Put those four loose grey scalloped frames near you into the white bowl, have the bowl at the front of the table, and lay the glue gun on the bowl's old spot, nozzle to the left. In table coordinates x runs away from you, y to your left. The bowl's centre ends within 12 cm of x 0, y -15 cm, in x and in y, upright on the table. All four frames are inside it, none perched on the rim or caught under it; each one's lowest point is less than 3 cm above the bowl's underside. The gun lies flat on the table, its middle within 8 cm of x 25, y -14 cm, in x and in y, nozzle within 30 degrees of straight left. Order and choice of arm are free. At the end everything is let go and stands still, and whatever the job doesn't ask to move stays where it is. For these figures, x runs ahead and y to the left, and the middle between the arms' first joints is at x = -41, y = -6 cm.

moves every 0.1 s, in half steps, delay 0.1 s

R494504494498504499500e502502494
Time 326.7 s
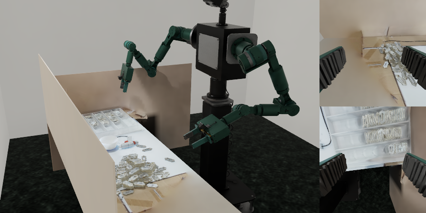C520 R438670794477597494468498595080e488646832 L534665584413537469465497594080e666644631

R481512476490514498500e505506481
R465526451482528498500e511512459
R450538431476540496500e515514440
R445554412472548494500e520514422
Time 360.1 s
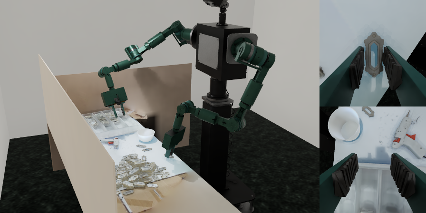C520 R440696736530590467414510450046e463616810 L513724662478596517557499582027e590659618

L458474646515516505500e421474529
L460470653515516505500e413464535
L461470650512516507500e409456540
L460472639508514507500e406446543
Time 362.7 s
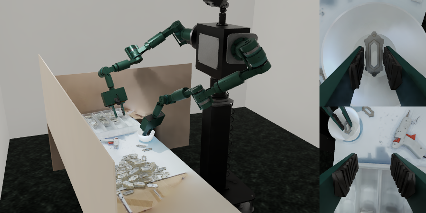C520 R440696736530590467414510450046e463616810 L479722724465588532568500573027e552628655

Le510506508
Le510506508
Le510506508
L500502500500500500514
L500500500500500500514
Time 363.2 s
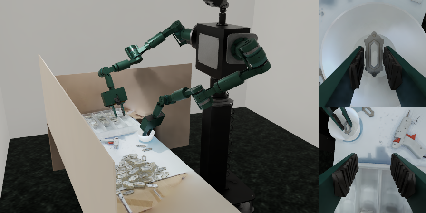C520 R440696736530590467414510450046e463616810 L479723724466588533568500573030e552628655

L500500500500500500507
hold
hold
hold
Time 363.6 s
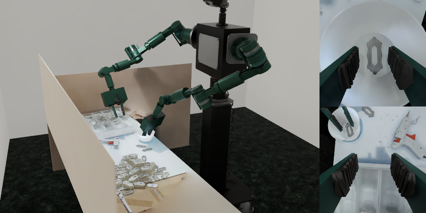C520 R440696736530590467414510450046e463616810 L479723724466588533568500573041e551628654

L500470500
L500440500
L493428491
L494430494
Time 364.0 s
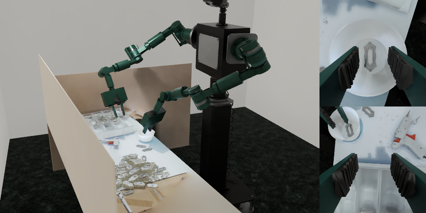C520 R440696736530590467414510450046e463616810 L480715725466588533569499573041e547627648

L499462497
L499490497
hold
hold
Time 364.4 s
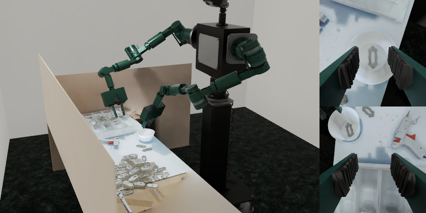C520 R440696736530590467414510450046e463616810 L479707725465588533569500573041e543624643

hold
L499502497e499500502
L497506486496502501500e499500497
L493510472494506500500e498500493
L492516459492508499500e497502484
L489520447490510498500e498504482
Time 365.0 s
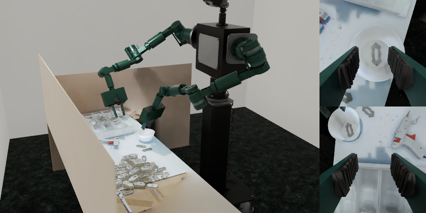C520 R440696736530590467414510450046e463616810 L479709721466589531571502570041e543624642

L490522439489514496500e497504478
L492526429487516495500e497504473
L492526423489518496500e496504469
L495526420489518494500e496504464
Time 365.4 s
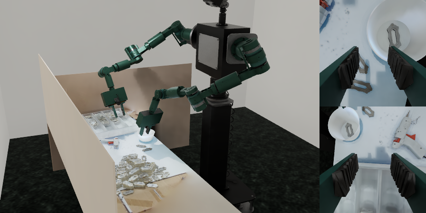C520 R440696736530590467414510450046e463616810 L477714707472592527579507561041e543625637

L497528414489518494500e498504465
L498524416489522494500e498504463
L503524416492522493500e498504463
L505520421494522494500e501504462
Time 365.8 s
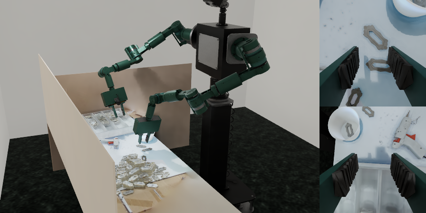C520 R440696736530590467414510450046e463616810 L476719690480595523588508546041e542626629

L504518423496522494500e500502464
L508516431498520495500e501502467
L509514433498520495500e501502467
L509512439499520496500e502500471
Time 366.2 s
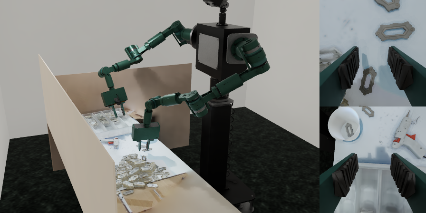C520 R440696736530590467414510450046e463616810 L478723674487597523595505530041e542627621

L508508450501516496500e503500475
L507506456501514496500e501500479
L506504466501512496500e502500484
L504504478503508499500e502500488
